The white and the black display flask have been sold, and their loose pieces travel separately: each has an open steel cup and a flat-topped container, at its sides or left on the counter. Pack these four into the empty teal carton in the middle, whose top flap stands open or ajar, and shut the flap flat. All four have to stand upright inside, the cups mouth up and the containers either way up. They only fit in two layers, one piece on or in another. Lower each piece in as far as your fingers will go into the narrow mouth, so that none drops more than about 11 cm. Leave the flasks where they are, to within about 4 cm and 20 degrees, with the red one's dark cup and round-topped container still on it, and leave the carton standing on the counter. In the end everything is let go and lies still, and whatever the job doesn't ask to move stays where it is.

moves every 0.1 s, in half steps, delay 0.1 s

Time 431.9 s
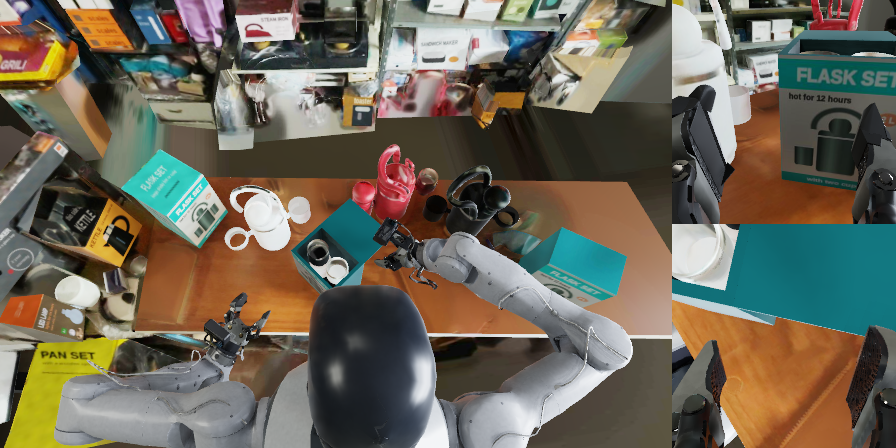C565 R530751344433567533551509586078e627701269 L439756308554474580583500444075e371702243

R563532530510498518500
R552546530513498518500
R541550523510498515500
R522548515509500508500
R503542508507500504500
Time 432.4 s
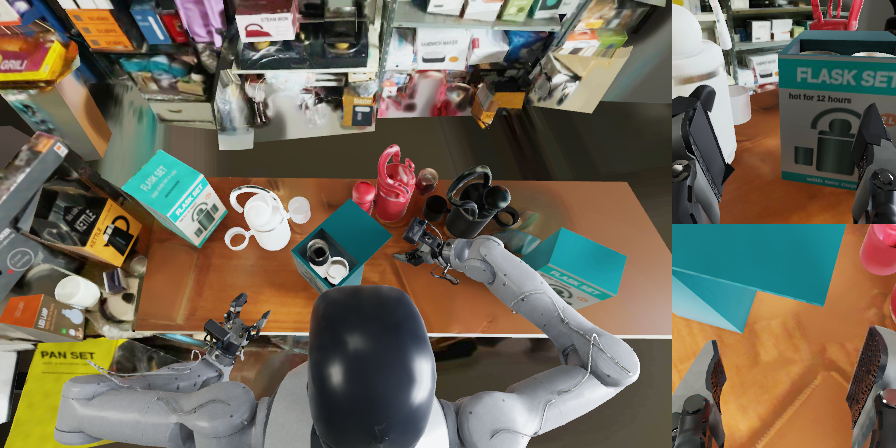C565 R539759351425554538548505588078e629705263 L439756308554474580583500444075e371702243

R492536503506500503500
R493530504504500501500
R494524503504500501500
R496520501
R496518501503500500500
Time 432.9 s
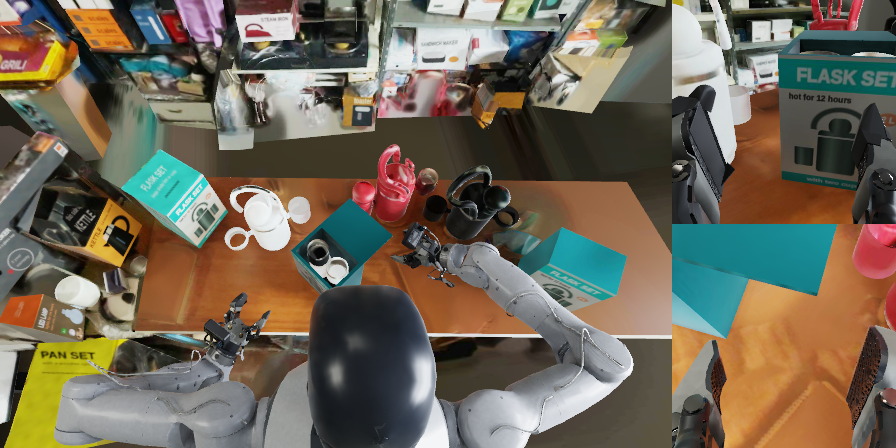C565 R538765351424551540548502588078e629708264 L439756308554474580583500444075e371702243

R494516503504498501500
R496516501e496516501
R497518500501500501500e497516500
R497510500
R497506500
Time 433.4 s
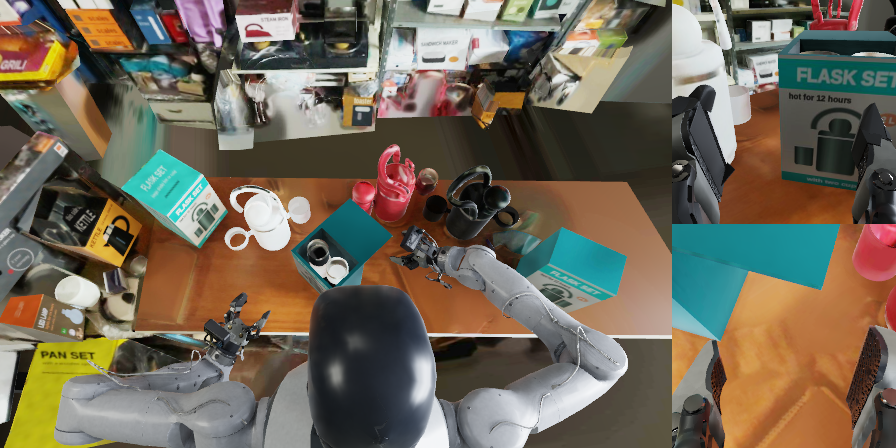C565 R537768352423549542547500588078e628710265 L439756308554474580583500444075e371702243

hold
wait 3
R480500512
R462502522
R441498529500496500500
R436494535
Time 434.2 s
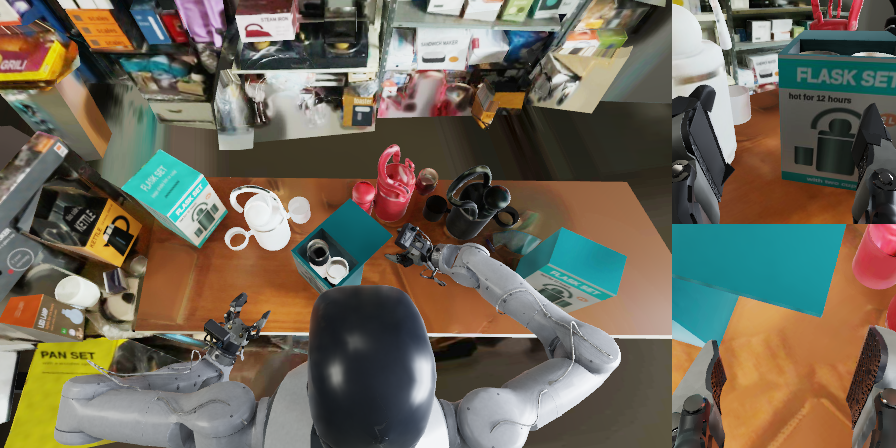C565 R530769357424550541547499588078e625711270 L439756308554474580583500444075e371702243

R448492528501496501500
R478460517503482506500
R503432514503468508500
R507402518506468508500
R496394507506468508500
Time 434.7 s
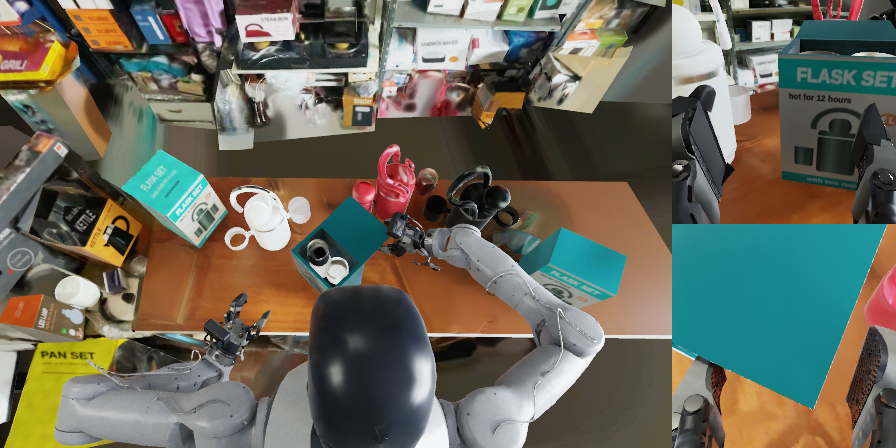C565 R525755359414545523526500597078e620710279 L439756308554474580583500444075e371702243

R477396489504466510500e483488523
R468404478503468508500e481490526
R451418461502468510500
R444428452503468508500
R442450447502472507500
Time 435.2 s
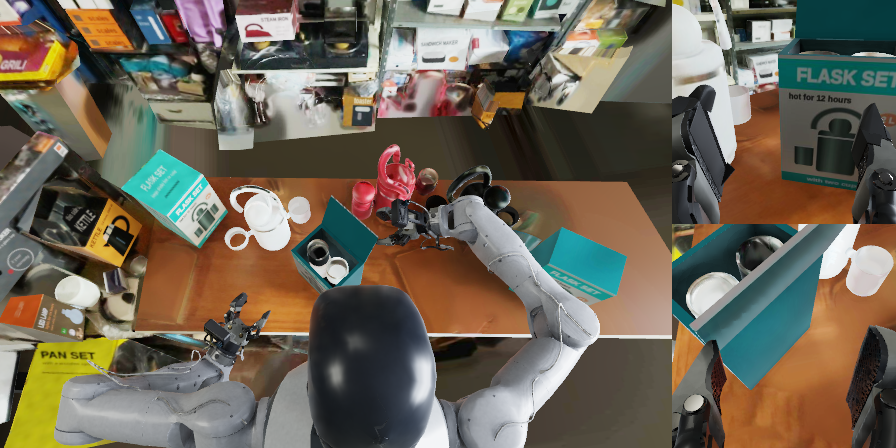C565 R515734350407537498498500600078e616706284 L439756308554474580583500444075e371702243

R444466449500476506500
R451480450499480504500
R451492450500478506500
R448502447500476506500
R452508449499476501500
